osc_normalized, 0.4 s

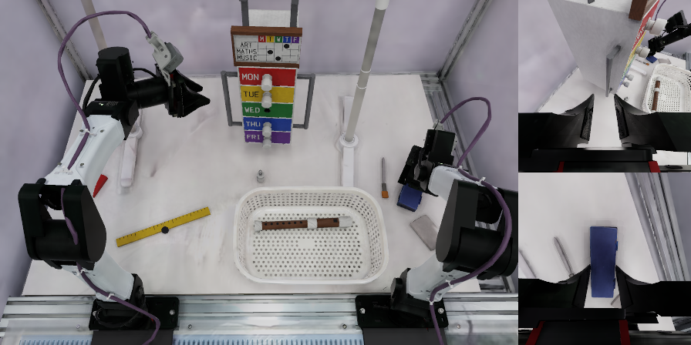R 329 -406 34, 55 -26 -80, -44 -90 0, 50. L 433 145 282, 46 -87 -20, -89 -47 0, 38. Camera -175 0 944, 51 2 -86, 0 -100 -2

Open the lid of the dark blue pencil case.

[0.000, 0.009, 0.025, 0.264, -0.131, 0.012, 0.84, 0.000, 0.000, 0.000, 0.000, 0.000, 0.000, 0.15]
